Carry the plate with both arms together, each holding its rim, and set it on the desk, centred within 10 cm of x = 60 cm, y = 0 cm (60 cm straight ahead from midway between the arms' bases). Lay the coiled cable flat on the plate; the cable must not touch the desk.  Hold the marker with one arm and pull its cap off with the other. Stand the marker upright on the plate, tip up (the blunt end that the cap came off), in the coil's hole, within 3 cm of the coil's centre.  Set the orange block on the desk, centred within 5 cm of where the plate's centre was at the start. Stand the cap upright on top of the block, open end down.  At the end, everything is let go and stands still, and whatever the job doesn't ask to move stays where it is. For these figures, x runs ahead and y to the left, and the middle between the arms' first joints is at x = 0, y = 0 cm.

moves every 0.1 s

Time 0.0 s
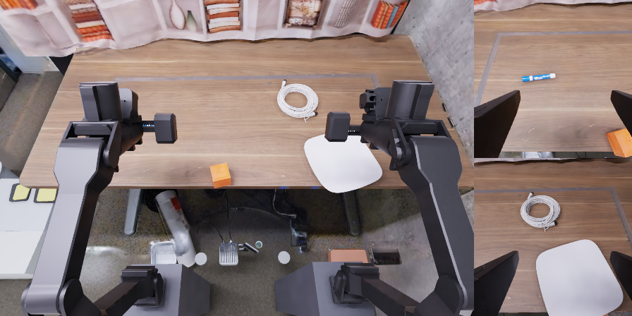C562 R572631347501566575600500498086 L444630346500565576600500499087

R500501500500501501500
R501505498500503503500
R503510496499506507500
R504515495499509511500
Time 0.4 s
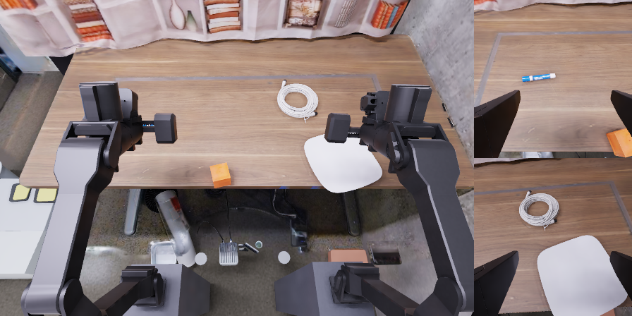C562 R573634346502567575599506492086 L444630346500565576600500499087

R505519493499511514500
R505524491498513516500
R506527490498515519500
R505530489499517521500
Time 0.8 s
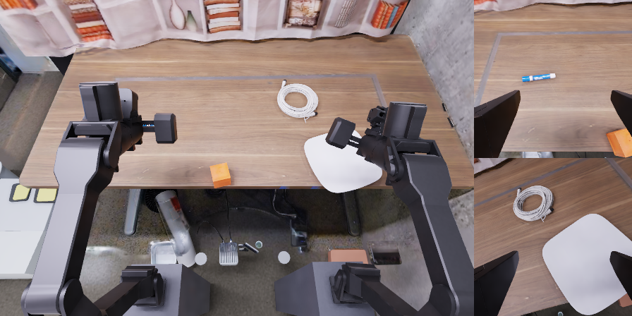C562 R575644342501569573592528472086 L444630346500565576600500499087

R506532487499519522500
R505534485498520523500
R505535484498521524500
R504537483498521524500
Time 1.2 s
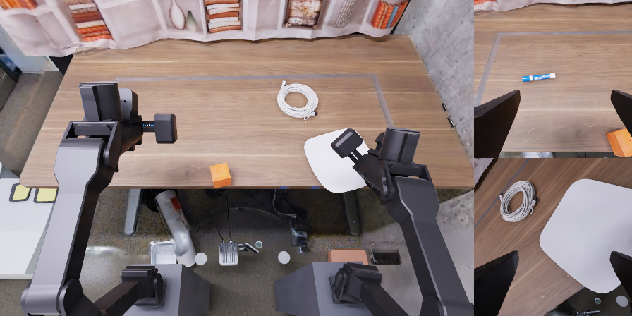C562 R577658336501571570567552447086 L444630346500565576600500499087

R504537483498522523500
R503537482498521523500
R502535482498520522500
R502532483498520521500
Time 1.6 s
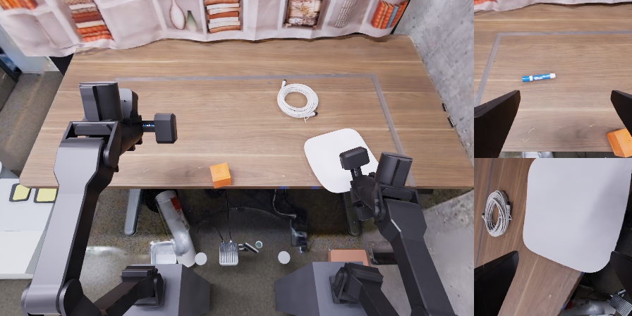C562 R578673328500574568530565430086 L444630346500565576600500499087

R501530484499518519500
R501527485499517517500
R500523486499514515500
R499519489499511512500
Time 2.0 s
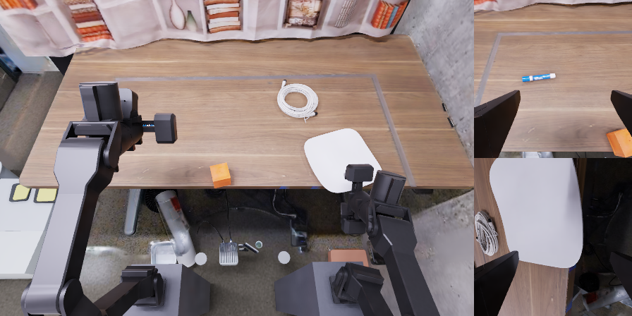C562 R578683322499575566498566425086 L444630346500565576600500499087

R500514492499508509500
R500506496500505505500
R500502498
hold
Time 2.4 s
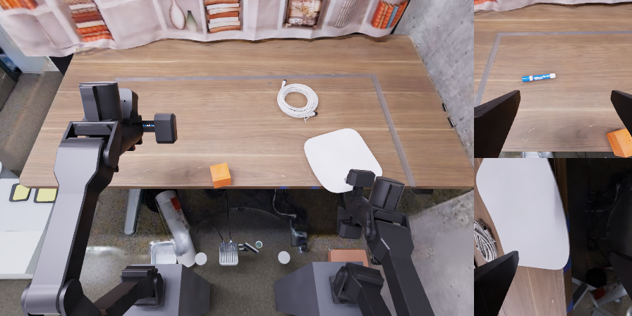C562 R577686320498575566489566425086 L444630346500565576600500499087

hold
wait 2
L503500503
L511503509499501496500
L522506519498501492500
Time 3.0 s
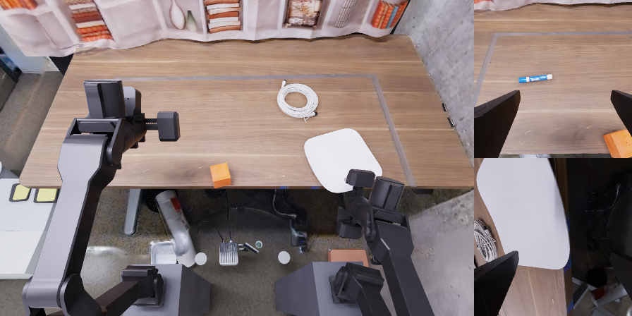C562 R577685320498575566489566425086 L447630349503565576600497499087

L535510527497501489500
L549514532496502486500
L561519535495502484500
L572526534493502482500
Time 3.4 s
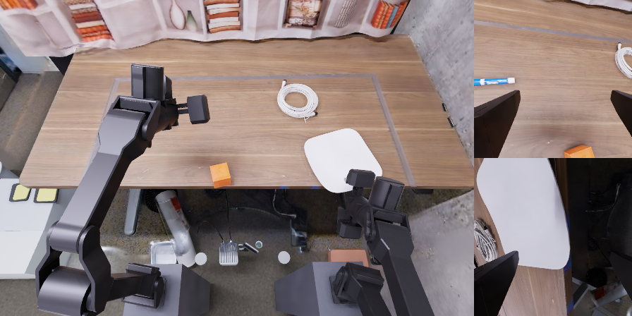C562 R577685320498575566489566425086 L468637362517568572597478498087

L583532531491503481500
L591538524489503481500
L596543515487502482500
L598547504487501483500
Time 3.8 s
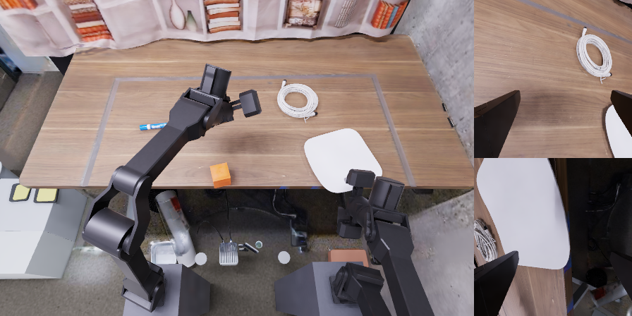C562 R577685320498575566489566425086 L504654371537571560589454501087

L596551495486501485500
L591551486486501487500
L581550479486501489500
L569546476487501491500
